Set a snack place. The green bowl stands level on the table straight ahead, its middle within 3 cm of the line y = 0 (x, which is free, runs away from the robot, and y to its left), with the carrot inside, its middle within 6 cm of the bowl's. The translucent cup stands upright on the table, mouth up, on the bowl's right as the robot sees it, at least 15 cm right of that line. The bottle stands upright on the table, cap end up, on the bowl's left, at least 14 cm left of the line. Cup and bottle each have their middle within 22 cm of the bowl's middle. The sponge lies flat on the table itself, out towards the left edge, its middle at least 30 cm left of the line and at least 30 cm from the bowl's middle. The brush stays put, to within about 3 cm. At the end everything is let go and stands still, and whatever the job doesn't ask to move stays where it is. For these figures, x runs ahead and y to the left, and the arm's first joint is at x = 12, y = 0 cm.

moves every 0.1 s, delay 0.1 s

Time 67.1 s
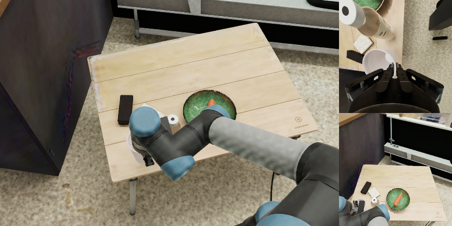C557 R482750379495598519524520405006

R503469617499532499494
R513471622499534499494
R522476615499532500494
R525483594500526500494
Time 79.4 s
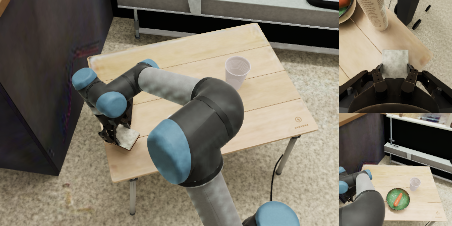C557 R460775404531594484455500411061

R500517499
R500518499
R500519499
R500517499
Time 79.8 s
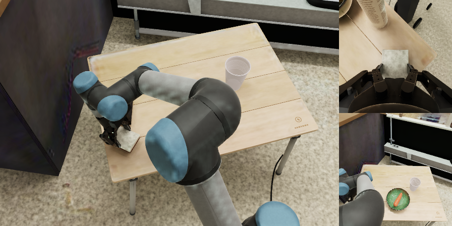C557 R460779404531594485455500411061

R500514499
R500509499500500500524
R500507499500500500524
R500505499500500500524
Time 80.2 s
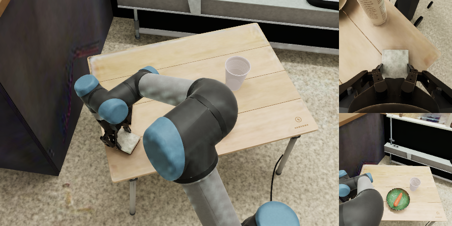C557 R460783404530594485455500411064

R500503499499500500518
R500497499499500500506
R500491498
R500486499
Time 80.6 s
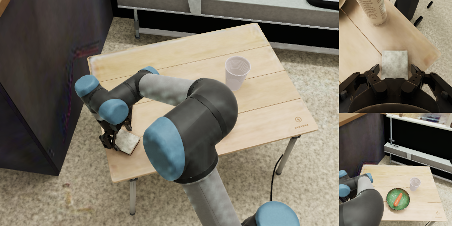C557 R460782404530594485455500411085

R500484500
R500483501
R499483501
R499483501
